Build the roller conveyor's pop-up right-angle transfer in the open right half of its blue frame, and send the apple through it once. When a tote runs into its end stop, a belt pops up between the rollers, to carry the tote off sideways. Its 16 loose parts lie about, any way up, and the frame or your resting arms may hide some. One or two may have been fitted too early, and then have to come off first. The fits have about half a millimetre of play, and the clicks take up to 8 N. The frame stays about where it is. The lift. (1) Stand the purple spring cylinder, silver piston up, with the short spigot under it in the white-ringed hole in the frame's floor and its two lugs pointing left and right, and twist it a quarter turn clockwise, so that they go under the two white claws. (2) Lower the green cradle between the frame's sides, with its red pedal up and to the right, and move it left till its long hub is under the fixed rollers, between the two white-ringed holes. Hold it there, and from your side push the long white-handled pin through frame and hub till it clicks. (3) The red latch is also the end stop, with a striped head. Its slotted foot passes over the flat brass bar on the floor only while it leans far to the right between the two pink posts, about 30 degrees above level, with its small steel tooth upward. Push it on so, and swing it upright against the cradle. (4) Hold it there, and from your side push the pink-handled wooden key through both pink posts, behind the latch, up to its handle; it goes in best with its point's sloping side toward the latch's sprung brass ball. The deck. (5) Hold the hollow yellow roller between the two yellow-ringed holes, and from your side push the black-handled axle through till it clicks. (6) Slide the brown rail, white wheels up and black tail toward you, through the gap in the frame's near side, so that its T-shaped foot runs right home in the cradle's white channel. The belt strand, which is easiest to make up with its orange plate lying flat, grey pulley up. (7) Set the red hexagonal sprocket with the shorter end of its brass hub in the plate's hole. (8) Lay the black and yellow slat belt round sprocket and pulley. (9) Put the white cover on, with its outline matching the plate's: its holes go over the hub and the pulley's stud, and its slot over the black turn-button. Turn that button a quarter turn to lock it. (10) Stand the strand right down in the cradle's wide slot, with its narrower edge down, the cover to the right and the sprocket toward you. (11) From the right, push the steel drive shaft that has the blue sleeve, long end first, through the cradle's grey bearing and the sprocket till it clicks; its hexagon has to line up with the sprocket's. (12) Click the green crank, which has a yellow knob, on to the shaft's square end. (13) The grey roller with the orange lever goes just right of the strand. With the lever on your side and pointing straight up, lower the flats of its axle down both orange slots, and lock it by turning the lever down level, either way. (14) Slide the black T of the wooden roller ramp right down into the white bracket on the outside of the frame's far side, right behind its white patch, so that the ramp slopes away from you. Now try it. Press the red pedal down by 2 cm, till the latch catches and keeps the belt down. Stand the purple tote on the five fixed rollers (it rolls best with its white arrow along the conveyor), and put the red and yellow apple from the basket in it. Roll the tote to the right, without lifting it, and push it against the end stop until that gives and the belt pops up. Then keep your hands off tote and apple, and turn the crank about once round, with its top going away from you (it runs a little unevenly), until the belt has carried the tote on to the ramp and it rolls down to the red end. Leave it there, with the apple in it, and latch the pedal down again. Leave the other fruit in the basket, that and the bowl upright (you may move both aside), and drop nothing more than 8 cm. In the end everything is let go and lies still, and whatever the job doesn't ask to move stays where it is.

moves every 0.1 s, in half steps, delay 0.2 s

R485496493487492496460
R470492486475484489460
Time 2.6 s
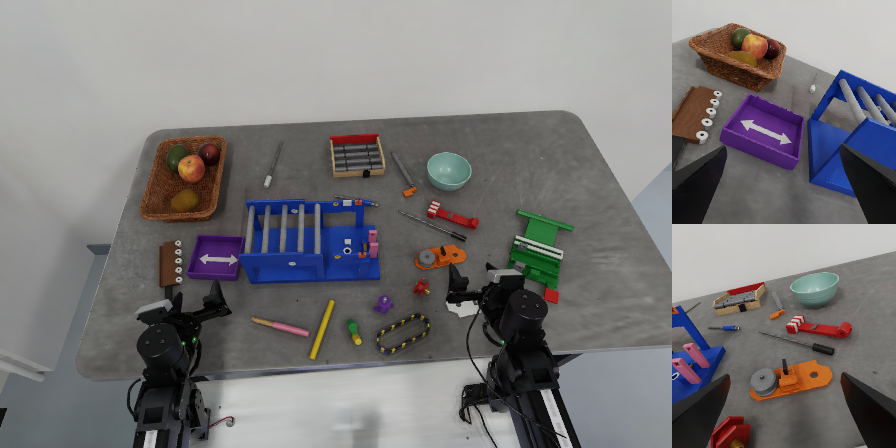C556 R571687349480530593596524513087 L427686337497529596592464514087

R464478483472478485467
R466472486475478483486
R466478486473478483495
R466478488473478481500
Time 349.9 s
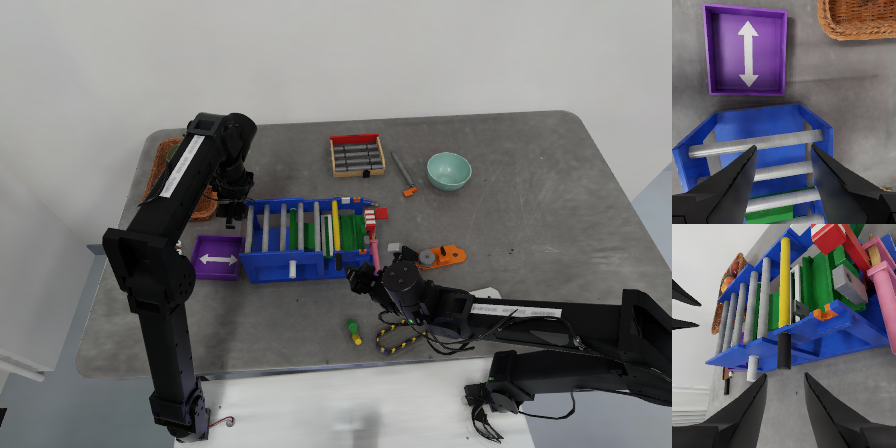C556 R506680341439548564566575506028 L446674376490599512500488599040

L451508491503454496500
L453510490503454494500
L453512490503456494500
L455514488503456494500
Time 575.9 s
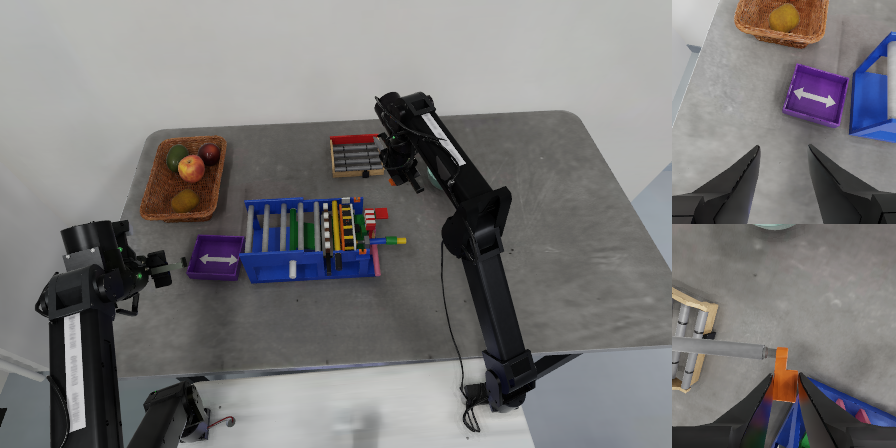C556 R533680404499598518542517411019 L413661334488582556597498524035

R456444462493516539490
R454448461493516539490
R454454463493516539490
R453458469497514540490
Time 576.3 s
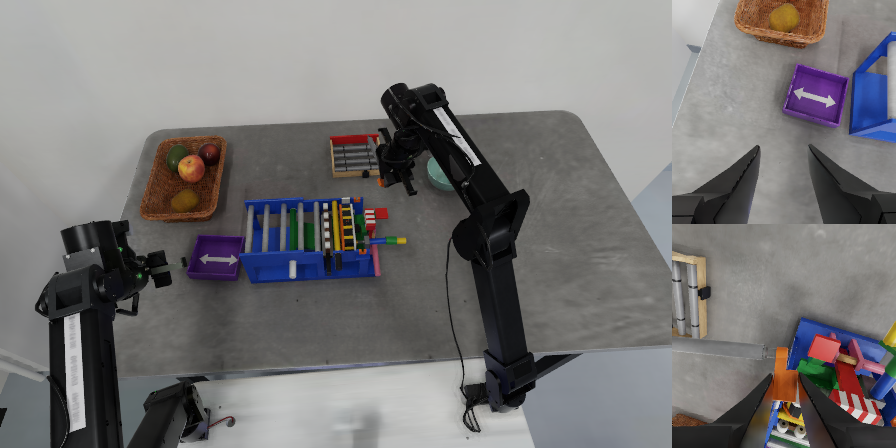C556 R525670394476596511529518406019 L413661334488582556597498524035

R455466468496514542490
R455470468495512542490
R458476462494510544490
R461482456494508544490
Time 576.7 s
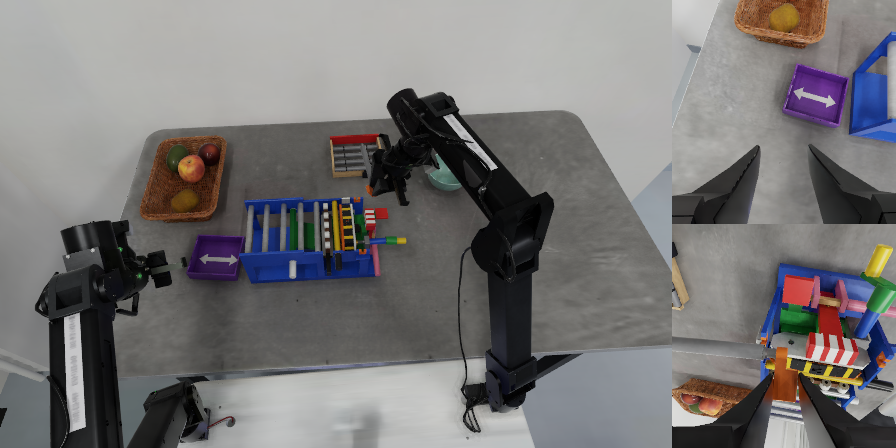C556 R517666384454589505516514402019 L413661334488582556597498524035

R466486449495508542490
R471488448495506542490
R479486470501504531490
R485488469501502529490
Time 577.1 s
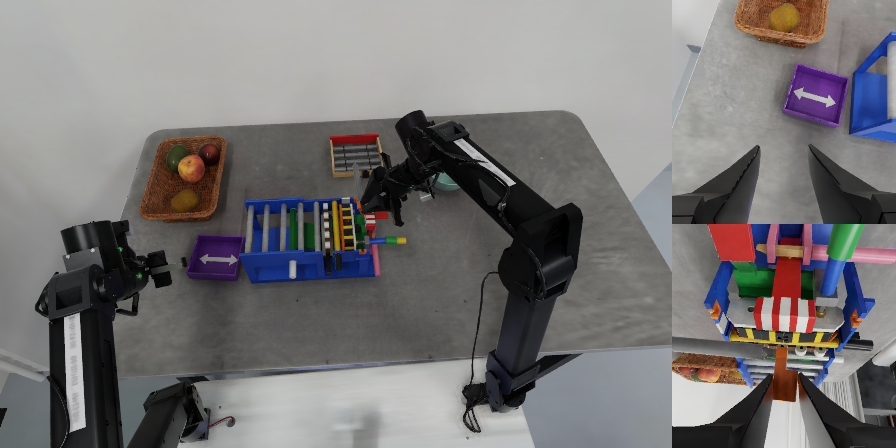C556 R512666374436577500509508401019 L413661334488582556597498524035

R490494455499500530490
R490492454497500528490
R494492464500500524490
R499492473502500521490
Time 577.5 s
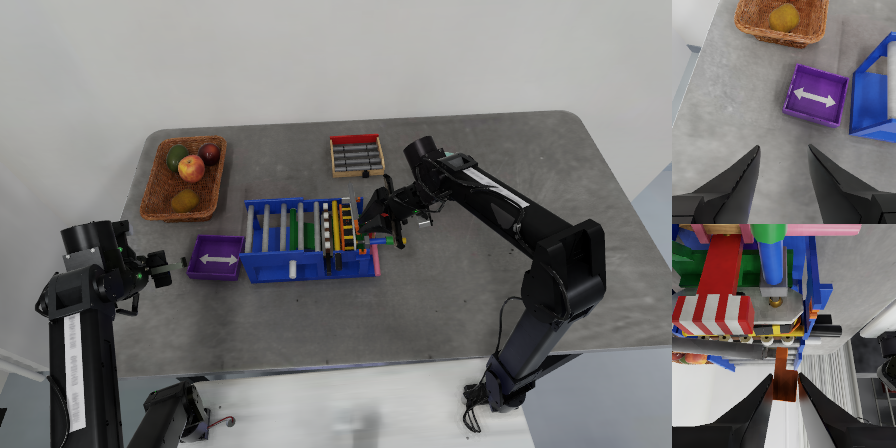C556 R510668361423563495506500400019 L413661334488582556597498524035

R502494476501500518490
R501492484503500515490
R501490492504500511490
R506494501505500507490
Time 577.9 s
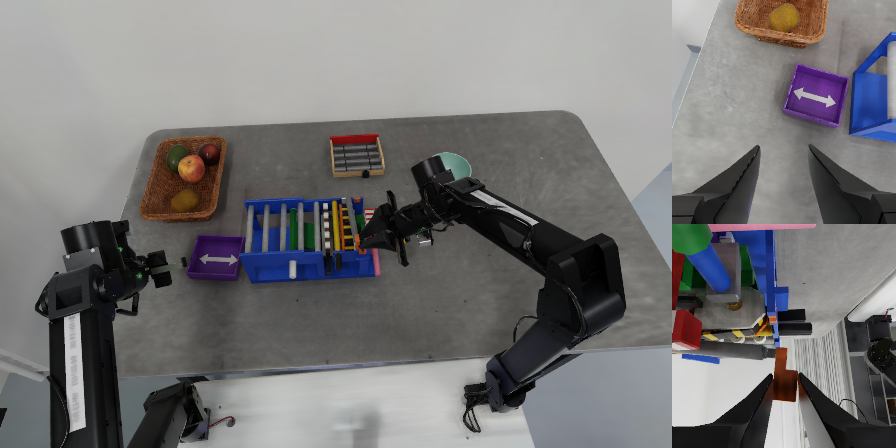C556 R510670354416554493507497400019 L413661334488582556597498524035

R509498506506502503490
R511500508
R511502508
R513504508
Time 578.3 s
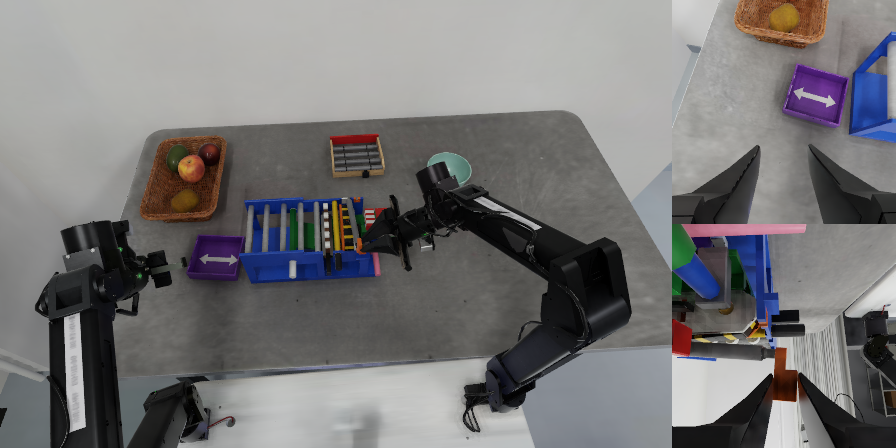C556 R512670352414551492507497400019 L413661334488582556597498524035

R515504509
R510502510
R504500509
R503498507
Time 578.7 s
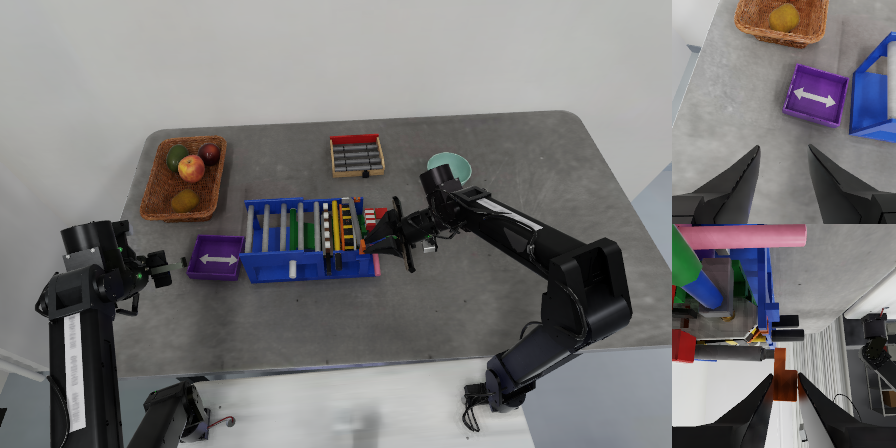C556 R513672353414550492508498400019 L413661334488582556597498524035

R503498509
R504498509
R504498509
R503498507
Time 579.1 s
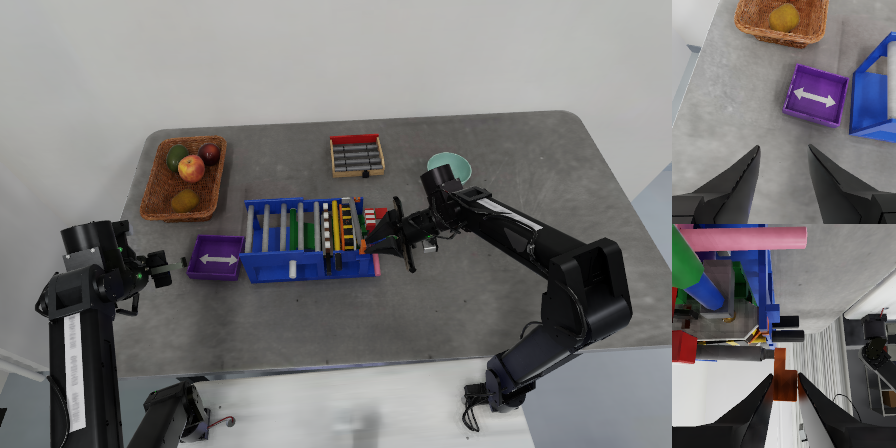C556 R513672353414550492508498400019 L413661334488582556597498524035

R501498506
R499496504
R498496502
R500496502
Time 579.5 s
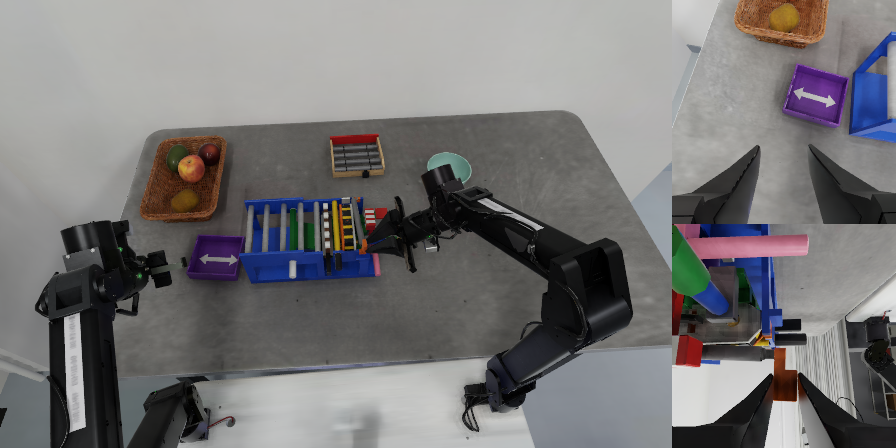C556 R514672353415552494506498400019 L413661334488582556597498524035

R500496502
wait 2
R498500502504502503490
R498504502506504503490
R498506502507506505490
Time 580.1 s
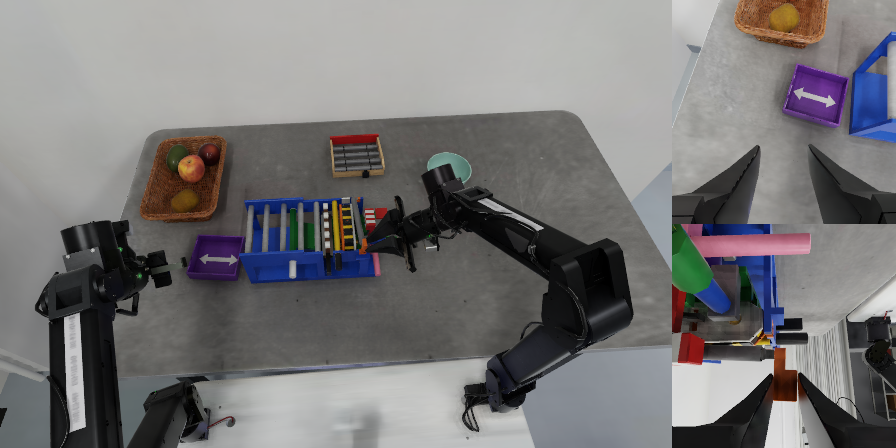C556 R514672353414551494506499400019 L413661334488582556597498524035

R500508502508506503490
R499508504508508503490
R497508504509508504490
R497506504506506501490
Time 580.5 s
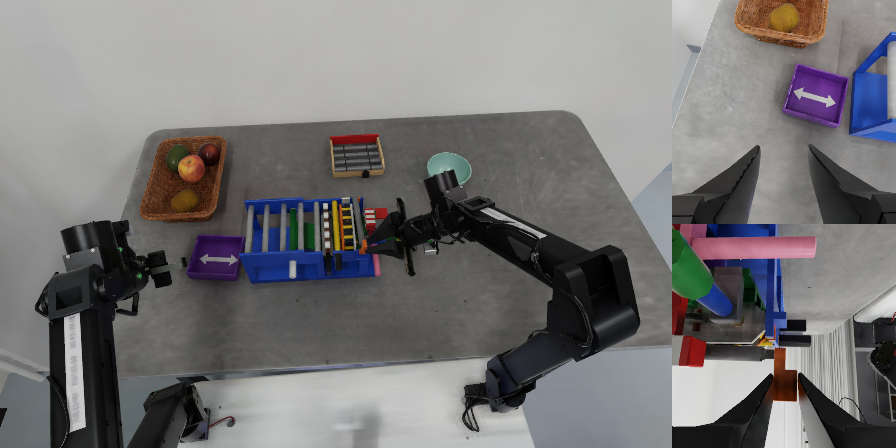C556 R514673353413549498503503400019 L413661334488582556597498524035

R497502504
hold
hold
hold
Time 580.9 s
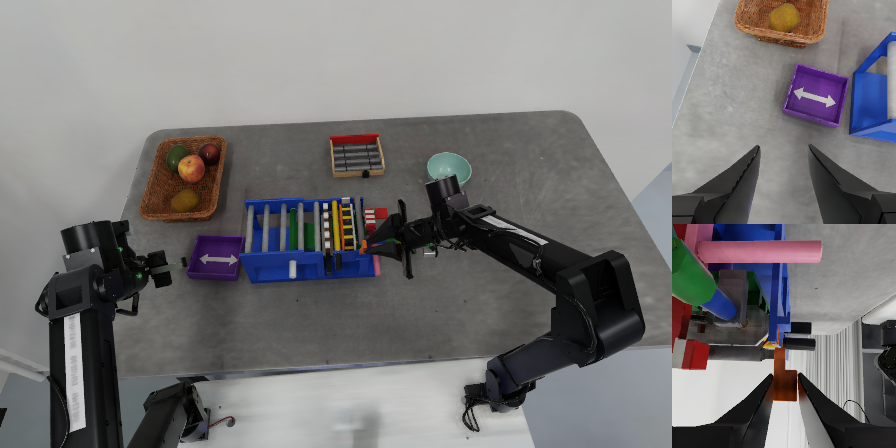C556 R514674354412548503500506400019 L413661334488582556597498524035

R500504500
R500506500500500502490
R500508498
R500508498498500502490
R500504498
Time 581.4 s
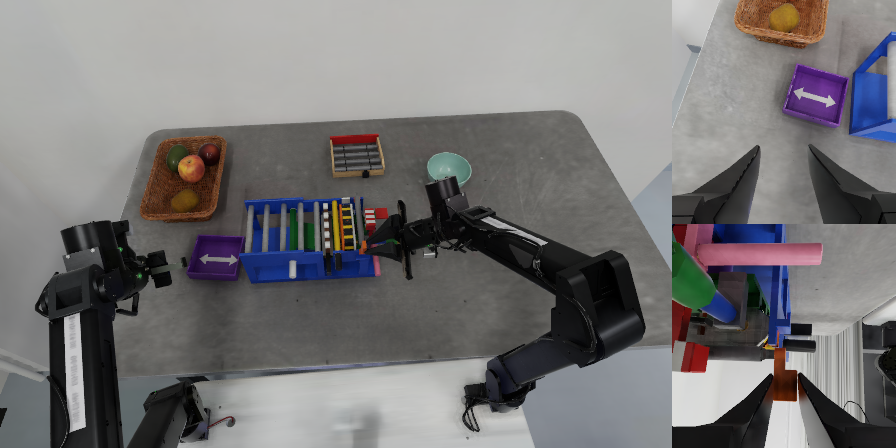C556 R514675354413548504499506400019 L413661334488582556597498524035

hold
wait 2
R500502498
R501502496496500501490
R501500496
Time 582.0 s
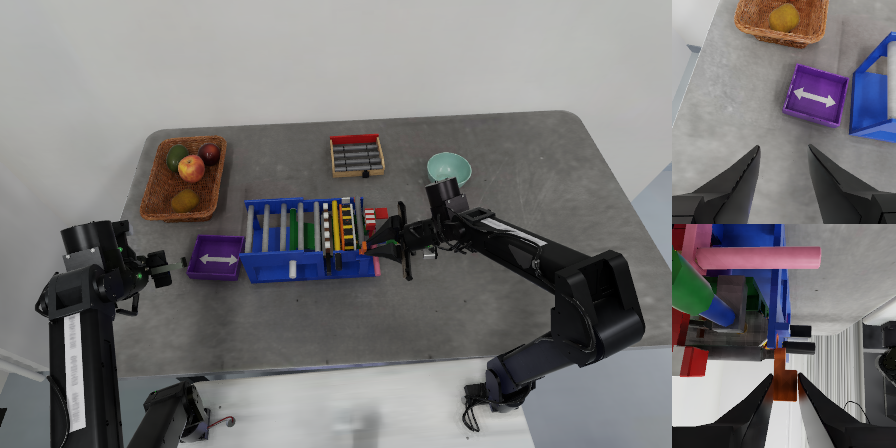C556 R514675354412548504499506400019 L413661334488582556597498524035

hold
hold
hold
hold
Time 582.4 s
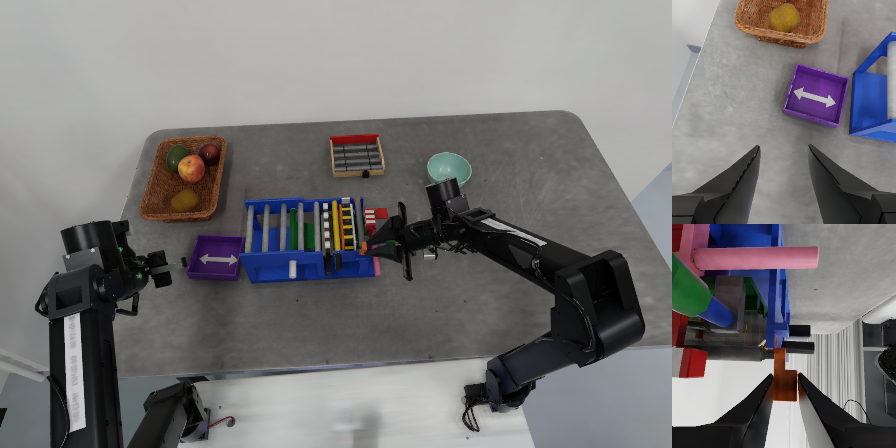C556 R514675353412548503499505400019 L413661334488582556597498524035

R500504500
R500508500
R500510502
R500510502
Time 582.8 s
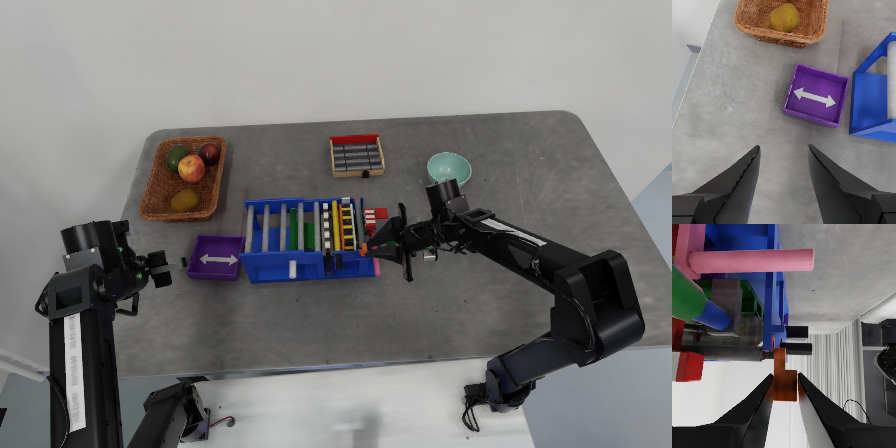C556 R514676353412548503499504400019 L413661334488582556597498524035

R500510500
R500510500
R500512502
R500512502
